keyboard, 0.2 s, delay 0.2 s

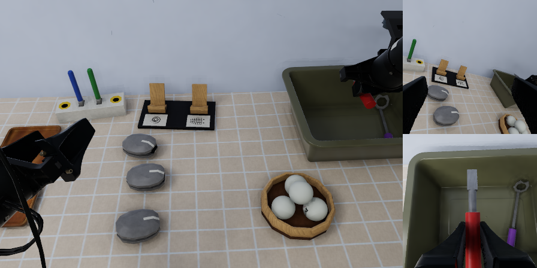R 292 388 491, -5 86 51, 100 4 4, 18. L -188 300 295, 37 8 93, 83 -48 -29, 97. Camera 525, -2 71 70, 100 2 0

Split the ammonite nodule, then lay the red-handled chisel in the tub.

R> d5 f35 w3 e1 x18
